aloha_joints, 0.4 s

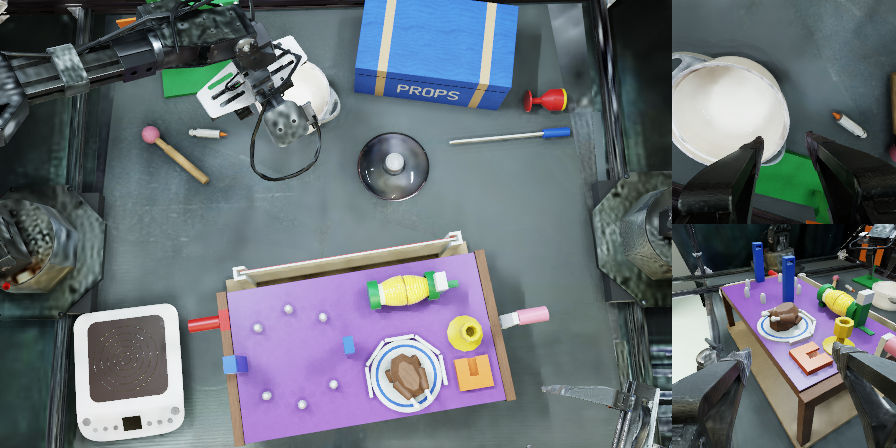R joints 81 10 36 -78 95 138, -241 -220 202, 34 94 -9, 94 -34 1, 63. L joints 30 13 11 0 65 86, 208 125 94, 0 0 -100, -55 84 0, 33. Camera -163 12 949, 21 1 -98, -2 -100 -1
[0.516, 0.225, 0.188, 0.003, 1.134, 1.495, 0.52, 1.413, 0.173, 0.631, -1.361, 1.654, 2.402, 0.99]

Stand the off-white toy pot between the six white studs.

[0.517, 0.236, 0.204, 0.001, 1.111, 1.505, 0.50, 1.413, 0.173, 0.631, -1.361, 1.654, 2.402, 1.00]
